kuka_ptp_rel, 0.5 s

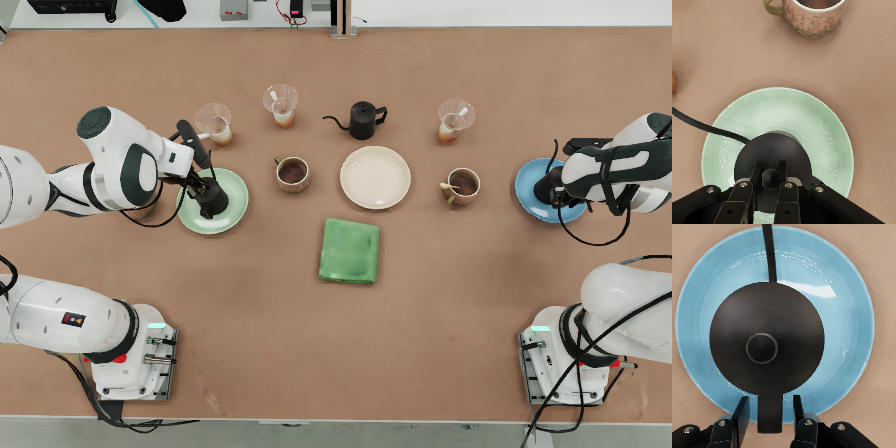R joints -29 -9 24 -168 13 158 -17, 329 -570 68, 0 1 -100, 1 -100 -1, 40. L joints -11 -15 -15 -166 -33 160 63, 356 369 115, 13 -21 -97, -86 -52 0, 16. Camera -92 12 1041, 35 1 -94, 1 -100 -1

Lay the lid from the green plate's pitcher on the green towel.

R: PTP_REL {A1 4.48, A2 -13.18, A3 -6.89, A4 3.07, A5 2.22, A6 -15.90, A7 -14.52}
R: GRIP(39.8)
L: PTP_REL {A1 -1.24, A2 -4.68, A3 -1.79, A4 1.22, A5 2.09, A6 -6.65, A7 1.14}
L: GRIP(0.0)
